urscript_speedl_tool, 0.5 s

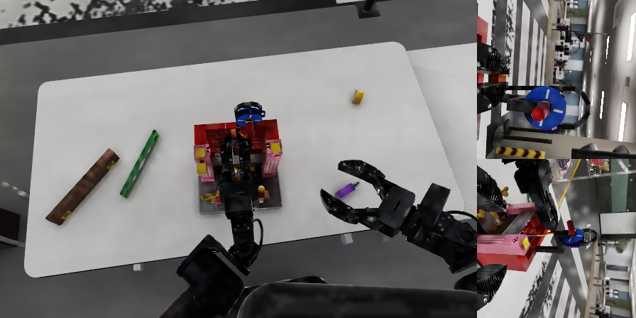R 197 675 212, -77 29 57, 60 -1 80, 65. L -10 698 315, -9 -1 100, 99 -7 9, 10. Camera 925, 0 93 36, 100 0 0

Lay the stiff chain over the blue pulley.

speedl(in_tool([0.000, 0.000, 0.000, 0.00, 0.00, 0.00]), a=5) # right
rq_move(88) # right
speedl(in_tool([-0.025, 0.009, -0.001, -0.01, 0.00, -0.12]), a=5) # left
rq_move(255) # left
